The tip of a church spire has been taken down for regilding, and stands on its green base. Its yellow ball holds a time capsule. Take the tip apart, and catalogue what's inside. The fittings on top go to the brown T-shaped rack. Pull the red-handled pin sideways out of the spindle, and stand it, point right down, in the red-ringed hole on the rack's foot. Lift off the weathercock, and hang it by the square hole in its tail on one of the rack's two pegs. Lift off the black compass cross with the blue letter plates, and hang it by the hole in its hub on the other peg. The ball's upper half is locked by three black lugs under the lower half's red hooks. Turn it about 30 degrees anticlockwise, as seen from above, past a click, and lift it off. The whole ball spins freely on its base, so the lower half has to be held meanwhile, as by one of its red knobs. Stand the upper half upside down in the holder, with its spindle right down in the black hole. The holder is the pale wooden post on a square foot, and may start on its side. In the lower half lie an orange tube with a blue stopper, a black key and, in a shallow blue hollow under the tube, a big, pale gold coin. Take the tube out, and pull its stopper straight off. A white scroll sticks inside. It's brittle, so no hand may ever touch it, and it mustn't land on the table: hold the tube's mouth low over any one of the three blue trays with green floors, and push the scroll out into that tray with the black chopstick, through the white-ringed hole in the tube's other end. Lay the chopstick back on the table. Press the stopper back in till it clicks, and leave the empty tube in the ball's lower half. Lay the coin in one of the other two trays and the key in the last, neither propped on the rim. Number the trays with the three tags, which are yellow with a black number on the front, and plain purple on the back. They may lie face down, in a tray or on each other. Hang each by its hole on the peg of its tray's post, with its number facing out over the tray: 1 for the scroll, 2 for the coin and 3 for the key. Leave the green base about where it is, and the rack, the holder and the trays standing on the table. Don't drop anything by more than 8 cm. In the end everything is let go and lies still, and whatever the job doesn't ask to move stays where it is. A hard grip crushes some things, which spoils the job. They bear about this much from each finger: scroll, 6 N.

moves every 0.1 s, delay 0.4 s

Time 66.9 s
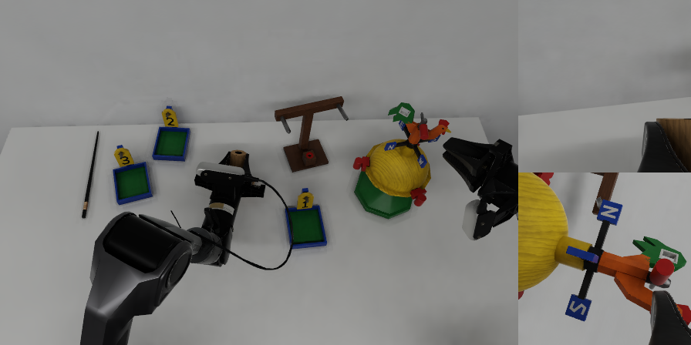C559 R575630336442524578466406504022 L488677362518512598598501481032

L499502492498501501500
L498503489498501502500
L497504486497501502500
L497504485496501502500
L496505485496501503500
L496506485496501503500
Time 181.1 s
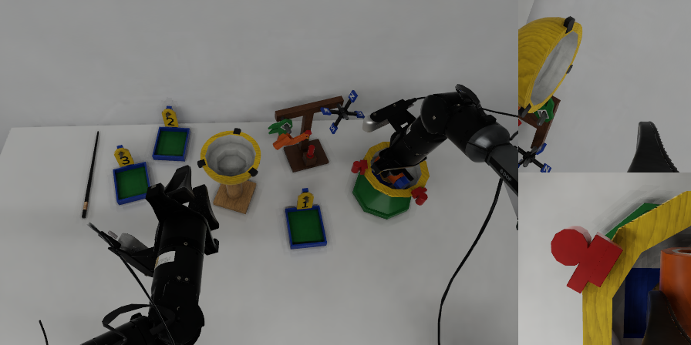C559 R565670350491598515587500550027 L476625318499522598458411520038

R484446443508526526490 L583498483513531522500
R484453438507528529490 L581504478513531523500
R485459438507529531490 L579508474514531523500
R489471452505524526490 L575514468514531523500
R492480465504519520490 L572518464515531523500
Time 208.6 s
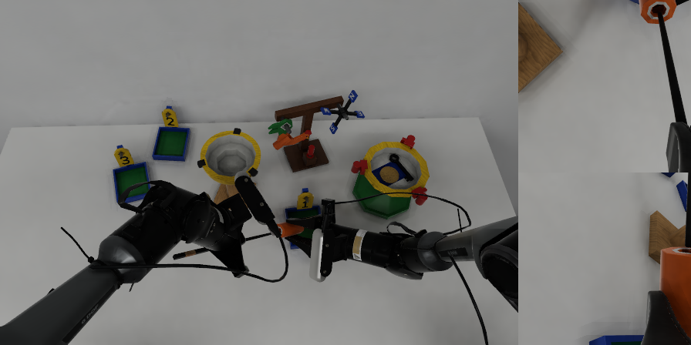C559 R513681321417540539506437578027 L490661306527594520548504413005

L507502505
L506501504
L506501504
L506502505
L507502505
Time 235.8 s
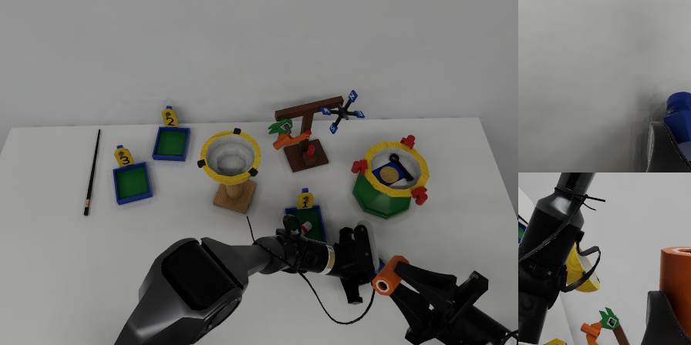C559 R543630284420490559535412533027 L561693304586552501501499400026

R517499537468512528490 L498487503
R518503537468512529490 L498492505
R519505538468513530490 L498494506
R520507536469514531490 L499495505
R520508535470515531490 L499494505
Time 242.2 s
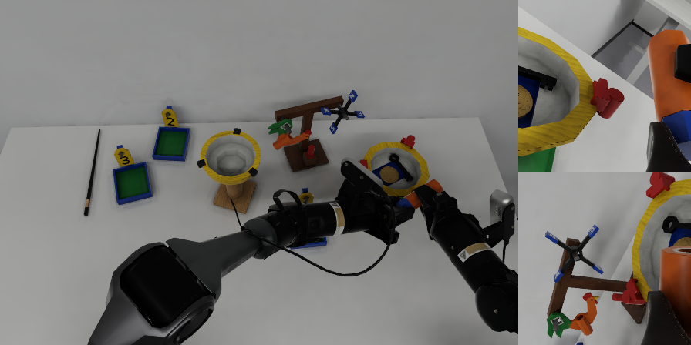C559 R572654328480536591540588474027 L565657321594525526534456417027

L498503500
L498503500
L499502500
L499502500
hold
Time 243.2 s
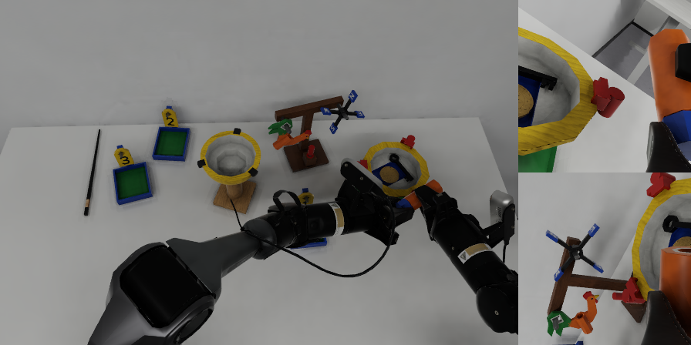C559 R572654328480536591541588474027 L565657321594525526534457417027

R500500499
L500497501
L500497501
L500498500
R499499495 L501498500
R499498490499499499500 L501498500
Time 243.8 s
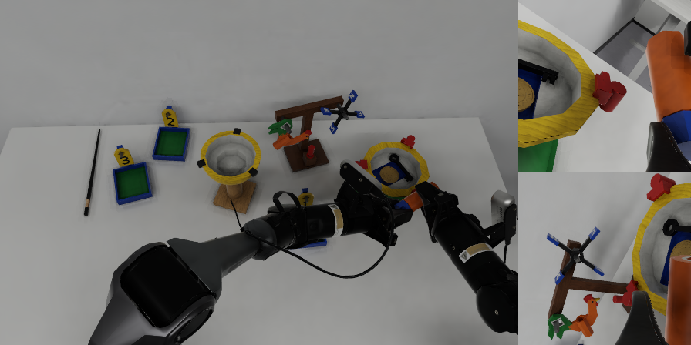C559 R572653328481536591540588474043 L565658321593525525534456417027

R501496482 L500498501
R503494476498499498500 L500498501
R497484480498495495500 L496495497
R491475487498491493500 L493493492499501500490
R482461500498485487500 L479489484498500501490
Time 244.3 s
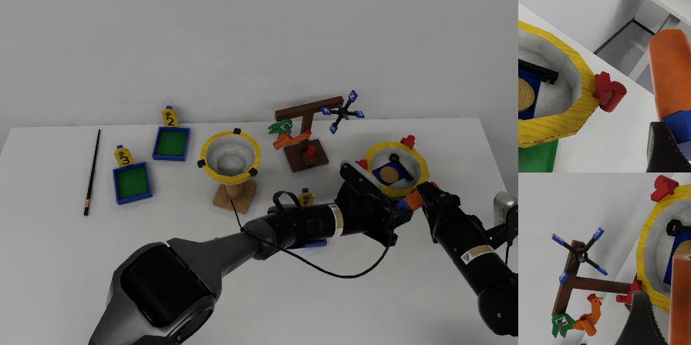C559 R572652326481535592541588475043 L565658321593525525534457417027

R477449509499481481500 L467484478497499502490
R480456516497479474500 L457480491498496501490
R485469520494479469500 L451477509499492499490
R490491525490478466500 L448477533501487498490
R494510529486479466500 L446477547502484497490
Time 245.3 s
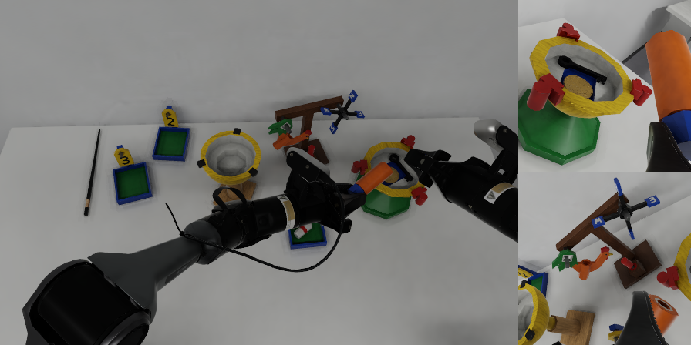C559 R562630330467553578582558495043 L542649324589527537546457422027

R523542527479475471500 L431477538504482498490
R525551525478477475500 L428477533504482498490
R526556523478478478500 L426477530504481499490
R523548515482483484500 L431479528504482499490
R519537509486488489500 L435482528504484499490
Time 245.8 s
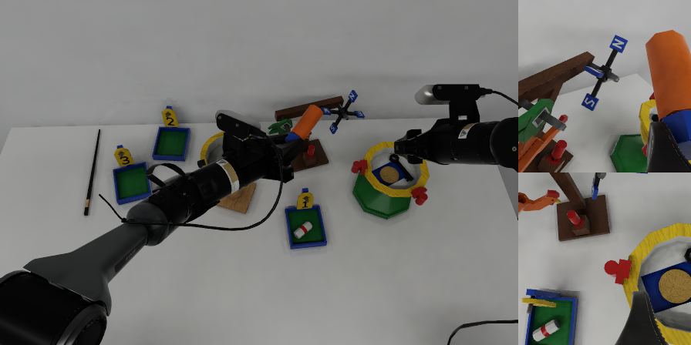C559 R565642344476583550596514523043 L512638346575520563565460435027

R513520504492494493500 L454493535502488499490
R508508502496498496500 L470500543502492499490
R506502500498500498500 L488509540500496499490
R505501499 L497516533
R505502499 L501512519
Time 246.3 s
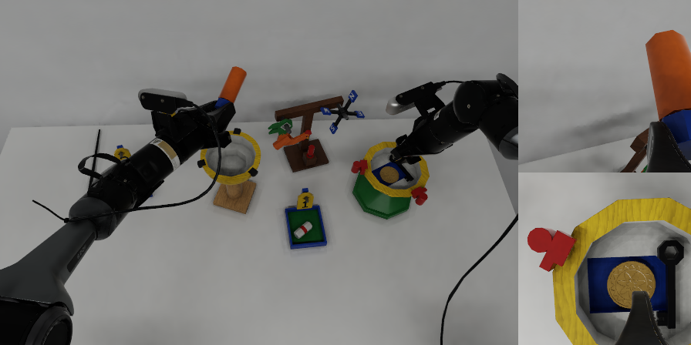C559 R571660352488596523589500546043 L482630359556516581580464452027

R505502499 L501506509
R504502499 L501502503
R503502500 L500500502
hold
hold
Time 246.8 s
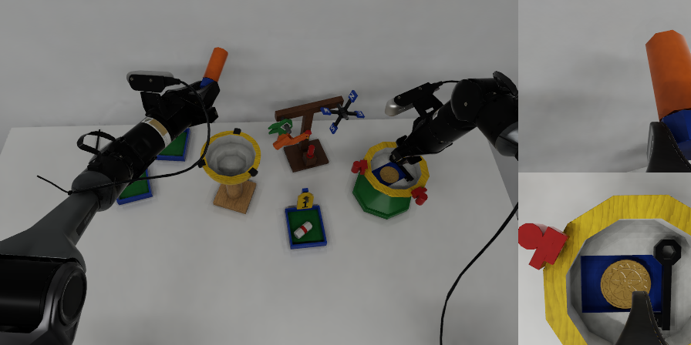C559 R572661352489597522588499548043 L477633372552515584582464456027

hold
hold
hold
hold
hold
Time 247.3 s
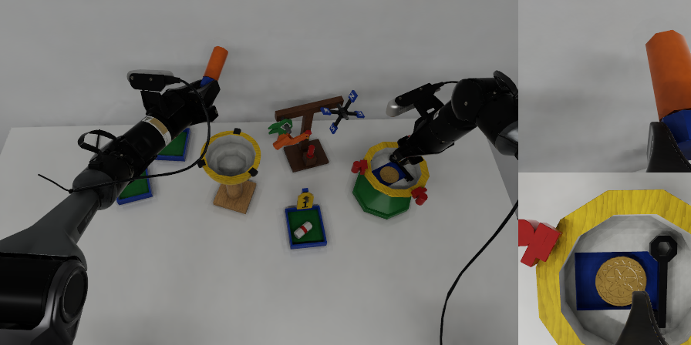C559 R573662352490597521588498548043 L477633372552515584582464456027

R499505500499500500494
R498511500498500500494
R498519500496500499488
R497526501496500499488
R497525501497500499488
R497522501498500500492
R497516501
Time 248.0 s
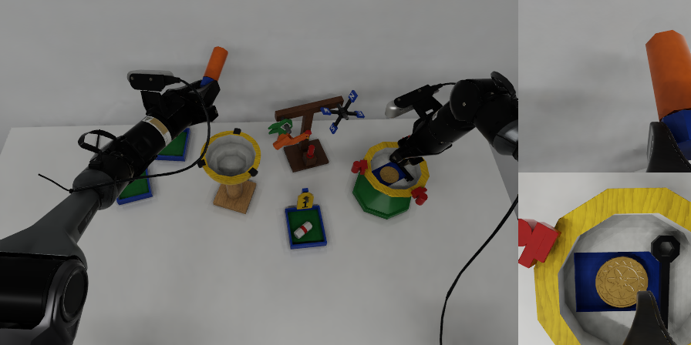C559 R573664352491598519588499548036 L477633372552515584582463456027

R497511500
R496507500
R496504500
R496503499
R497503499
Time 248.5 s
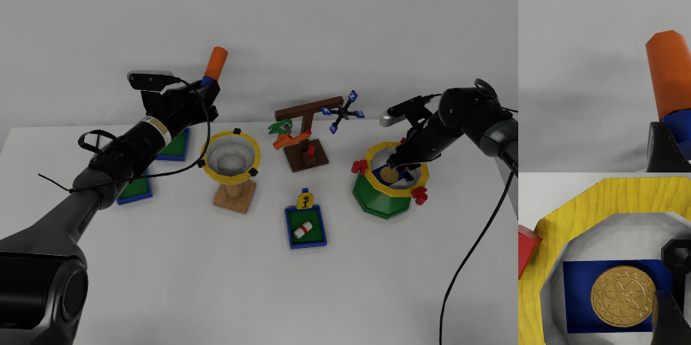C559 R574672353492599515588500547021 L477633372552515584582463456027

R496503499
R497502500
R498501500
hold
hold
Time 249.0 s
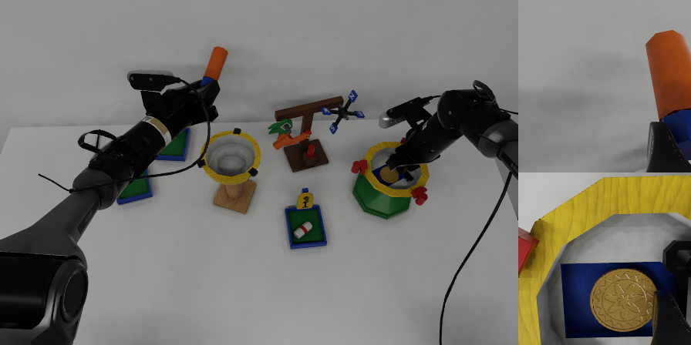C559 R574673353492599515588500547021 L477633372552515584582463456027

hold
hold
R500500500500499500494
R500500500500499500494
R500500500500500500490
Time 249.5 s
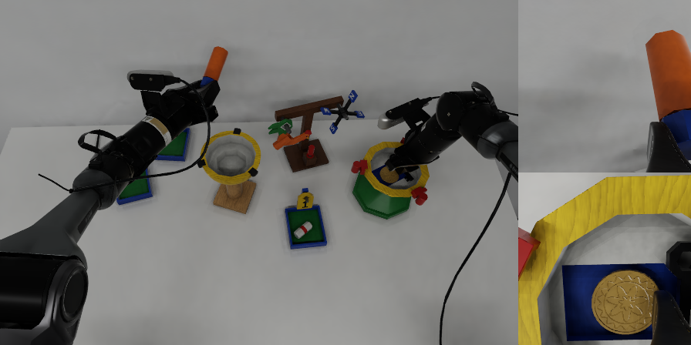C559 R573673353492599515588500547021 L477633372552515584582463456027

R500500500500500500491
R500500500500500500494
R500500500500500500495
hold
hold
R500495500500500500504
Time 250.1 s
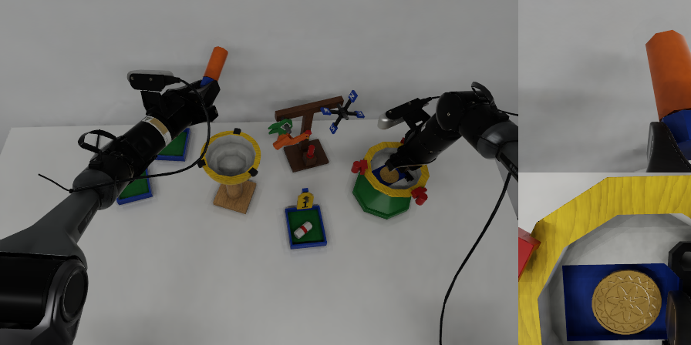C559 R573673353492599515588500547005 L477633372552515584582463456027

R500491500
R500484500
R500477500
R500477500
R500479499
R500484499
R500488500
R501490500
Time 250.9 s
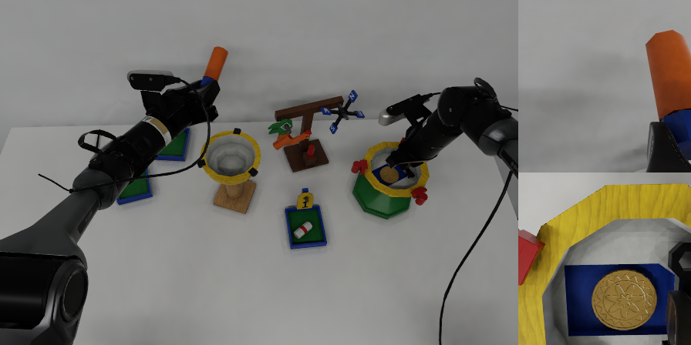C559 R573671353492598515588500547005 L477633372552515584582463456027

R501491500
R501492500
R500493500
R500496500
hold
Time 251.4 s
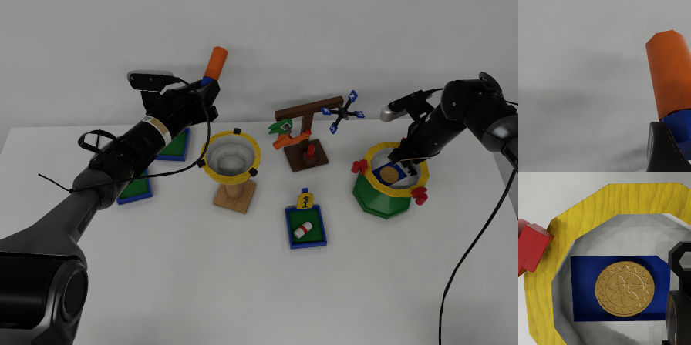C559 R573668353492599514588500548005 L477633372552515584582463456027

hold
hold
hold
R500491497502500500500
R501482493
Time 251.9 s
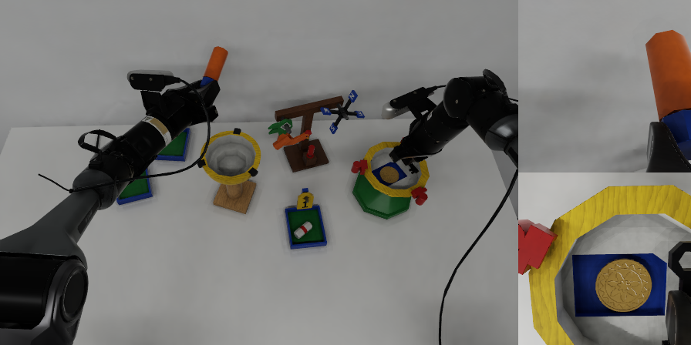C559 R573666353492599515588500548005 L477633372552515584582463456027

R492473488503495500500
R483470483503489500500
R462483483502477499500
R445497484501467499500
R432511484500460498500
R426517482499457498500
R424522478499456498500
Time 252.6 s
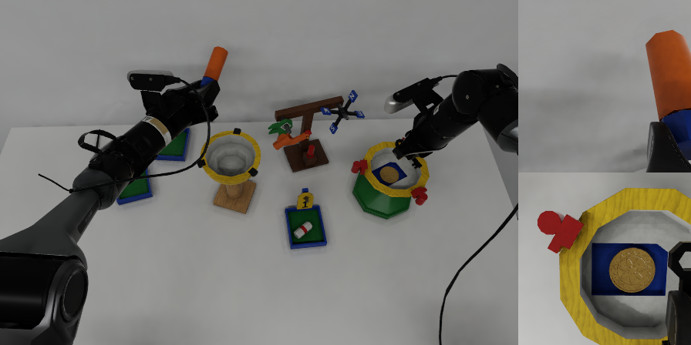C559 R571657350491598519586498550005 L477633372552515584582463456027

R424523474500455498500
R426523468500455499500
R427522466501456500500
R430522461501456500500
R432522458502456501500
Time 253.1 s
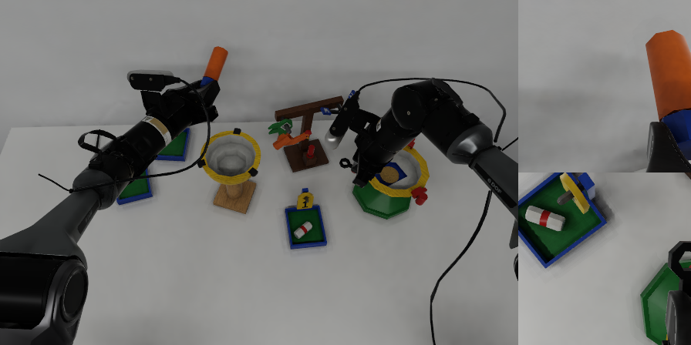C559 R545658342484598514548495587005 L477633372552515584582463456027

R436525457501459501500
R440528459501461501500
R450538473500471500500
R459548487499480499500
R473553501498490498500
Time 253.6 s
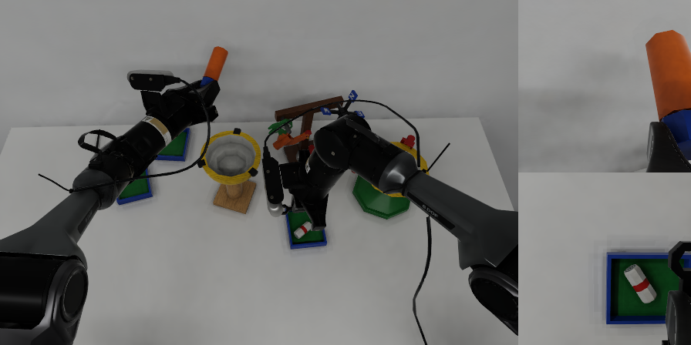C559 R514666322480598501480495598005 L477633372552515584582463456027

R484555510497497498500
R492545510
R495537508498500499500
R497524505
R499516504
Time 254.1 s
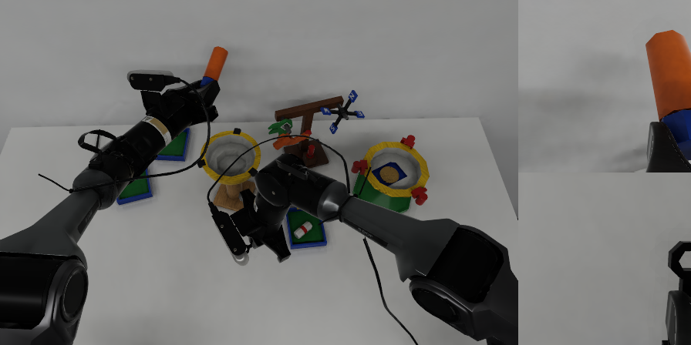C559 R497682313483598493448497586005 L477633372552515584582463456027

R499510503
R499508502
R500507502
R500507502
R500507501
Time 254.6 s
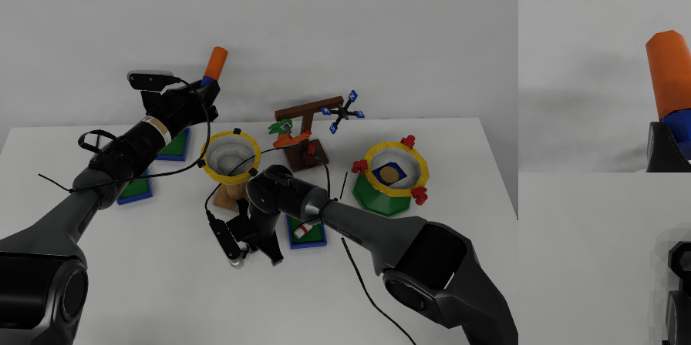C559 R496693314485599491448500585005 L477633372552515584582463456027

R500507501
R500505501
R501504500
R501502500
hold
R501501499
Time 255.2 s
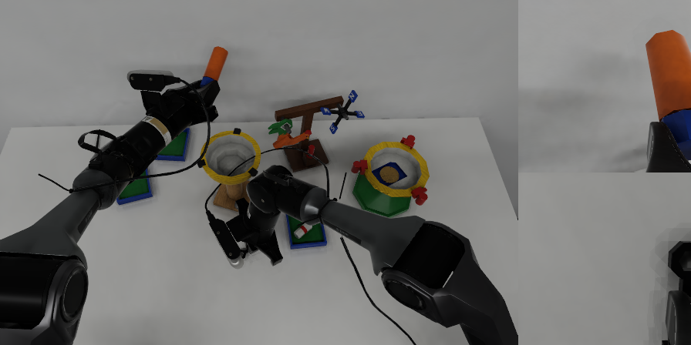C559 R496694315485598491448499585005 L477633372552515584582463456027

hold
R501501499500500500516
R501501499500500500516
R501500499500500500509
R500499500
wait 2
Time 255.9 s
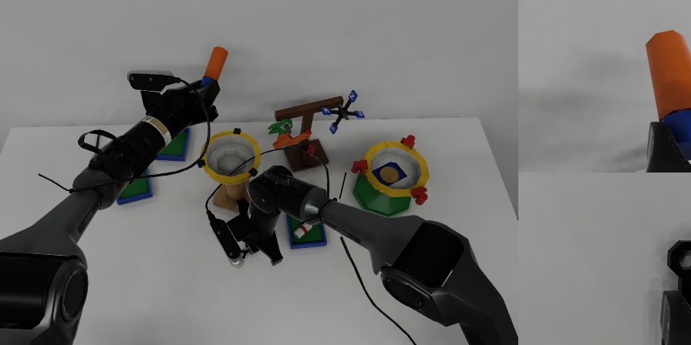C559 R496695315484598491448499585015 L477633372552515584582463456027

R500494501
R500490501
R501479501502501502500
R501467502504501504500
R505452499505501505500
R509445496505501506500
R520444498504506505500
R530447501503511503500
R542459514500523502500
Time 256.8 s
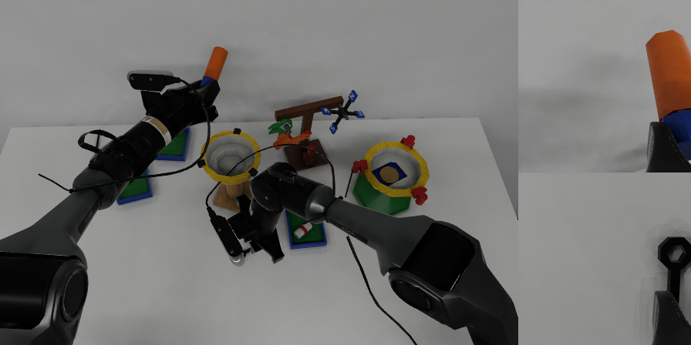C559 R496691315482598493448497586020 L477633372552515584582463456027

R550469526498532501500
R558477534497538500500
R563481537497541500500
R566482534497542500500
R567482531497543500500
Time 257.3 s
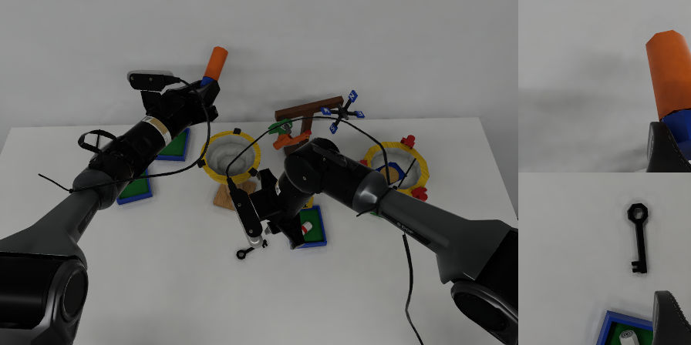C559 R505667318473596503463487592020 L477633372552515584582463456027

R568482527497543501500
R569483523498543501500
R570483518498543502500
R571483515498543502500
R567488512498541502500
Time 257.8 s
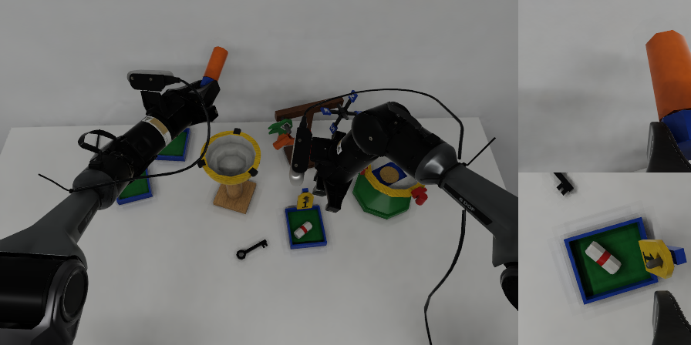C559 R529659334476596513521492597020 L477633372552515584582463456027

R563493510498539502500
R547509510497530501500
R534523512496522500500
R518528512497512499500
R508531511497505498500
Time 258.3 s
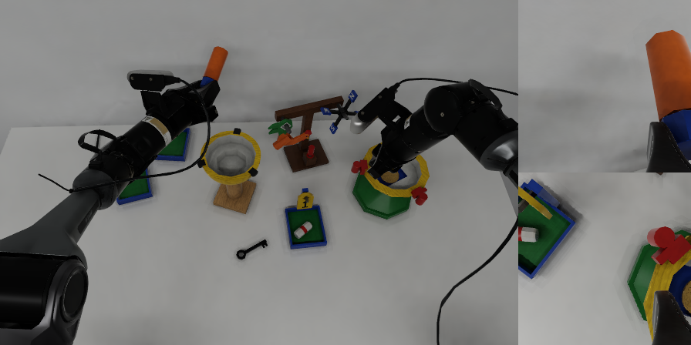C559 R556653343484596523573496568020 L477633372552515584582463456027

R503521507498502498500
R503510504
R503504503
R503502502
R503502502
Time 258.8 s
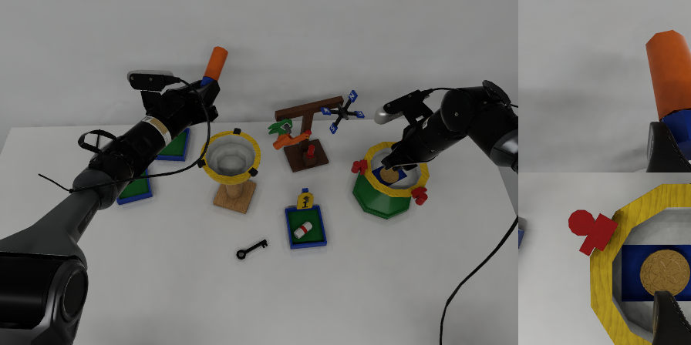C559 R566661347488597521587500549020 L477633372552515584582463456027

R503502502
R502502502
R501501501
hold
hold
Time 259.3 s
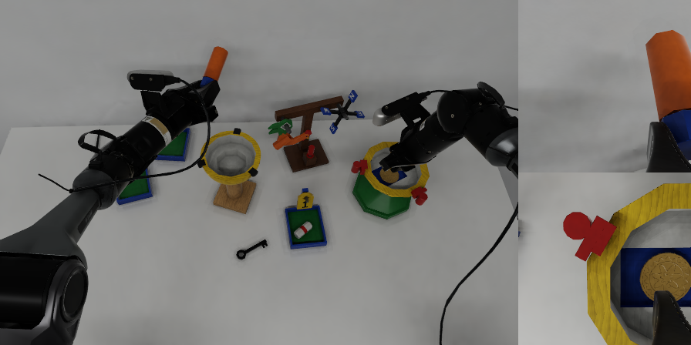C559 R566663348489597521588500548020 L477633372552515584582463456027

hold
R500499501500500500525
R500499501500500500525
R499499500500500500512
hold
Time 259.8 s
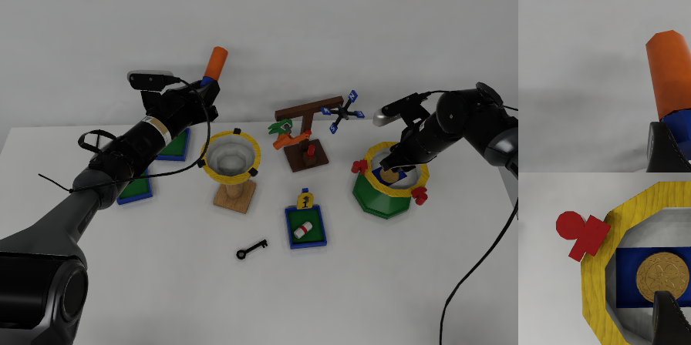C559 R567663348490597520588499548020 L477633372552515584582463456027

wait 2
R498504500499499500500
R497510500498499499500
R497519500496499499500
R498526500496499499500
R498525501497499499500
R498522500
